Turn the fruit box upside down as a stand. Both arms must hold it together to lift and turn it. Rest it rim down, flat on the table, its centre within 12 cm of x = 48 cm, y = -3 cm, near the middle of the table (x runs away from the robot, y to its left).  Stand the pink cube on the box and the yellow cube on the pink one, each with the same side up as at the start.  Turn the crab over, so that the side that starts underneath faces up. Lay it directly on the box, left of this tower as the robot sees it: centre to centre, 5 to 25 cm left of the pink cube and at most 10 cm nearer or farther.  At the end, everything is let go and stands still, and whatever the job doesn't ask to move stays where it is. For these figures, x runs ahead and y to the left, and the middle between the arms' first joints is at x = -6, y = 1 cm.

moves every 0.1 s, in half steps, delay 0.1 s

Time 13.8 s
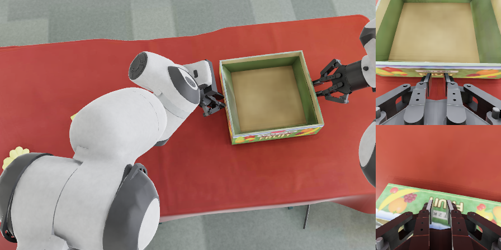C568 R595735374439578510512522403021e589616281 L525738366562577512515503401021e465620268

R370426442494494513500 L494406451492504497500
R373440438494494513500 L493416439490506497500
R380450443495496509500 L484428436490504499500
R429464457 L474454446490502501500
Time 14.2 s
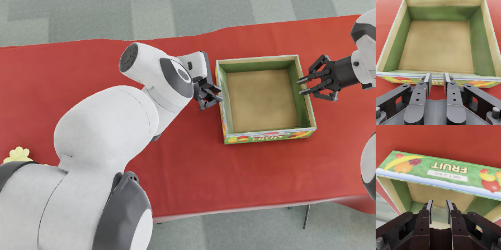C568 R578726369435576506514520403021e585609275 L524727364564576512514504401021e463614263

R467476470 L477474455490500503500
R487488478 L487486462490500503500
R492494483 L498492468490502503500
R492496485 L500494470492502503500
